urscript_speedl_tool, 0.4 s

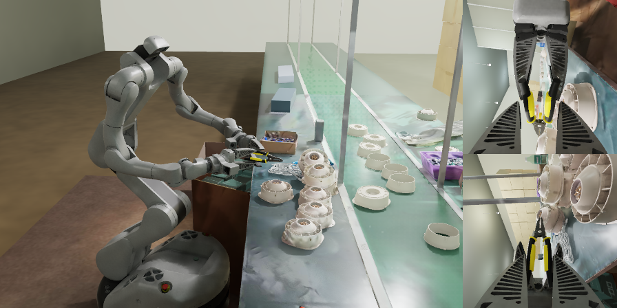R 95 673 1806, 80 6 60, -9 100 1, 48. L 128 676 1814, 36 6 -93, -11 99 2, 74. Camera 824, 0 34 94, 100 0 0

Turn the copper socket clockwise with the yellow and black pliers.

speedl(in_tool([0.000, 0.000, 0.000, 0.00, 0.00, 0.00]), a=5) # right
rq_move(177) # right
speedl(in_tool([0.001, 0.000, 0.017, 0.00, 0.00, 0.00]), a=5) # left
rq_move(97) # left
